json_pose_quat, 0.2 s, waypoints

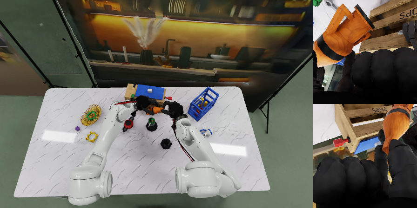R 460 -106 246, 31 90 -32, -91 37 17, 11, tips 6 -135 188, 8 -168 190, 10 -130 121, 20 -128 110, 29 -125 98. L 476 -47 197, -37 -54 -75, 91 -36 -18, 58, tips -59 120 183, -54 199 185, -16 137 116, -2 136 108, 9 134 100. Camera -108 -41 1298, 50 -2 -87, -4 -100 0
{"right": {"position": [0.460, -0.106, 0.246], "rotation": [0.443, -0.411, 0.701, 0.379], "gripper": 0.011, "thumb": [0.006, -0.135, 0.188], "index": [0.008, -0.168, 0.190], "middle": [0.010, -0.130, 0.121], "ring": [0.020, -0.128, 0.110], "little": [0.029, -0.125, 0.098]}, "left": {"position": [0.476, -0.047, 0.197], "rotation": [0.120, 0.757, 0.551, -0.329], "gripper": 0.058, "thumb": [-0.059, 0.120, 0.183], "index": [-0.054, 0.199, 0.185], "middle": [-0.016, 0.137, 0.116], "ring": [-0.002, 0.136, 0.108], "little": [0.009, 0.134, 0.100]}}

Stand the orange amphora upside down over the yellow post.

{"right": {"position": [0.459, -0.106, 0.246], "rotation": [0.440, -0.413, 0.702, 0.379], "gripper": 0.000}, "left": {"position": [0.480, -0.042, 0.206], "rotation": [0.122, 0.756, 0.554, -0.326], "gripper": 0.061}}
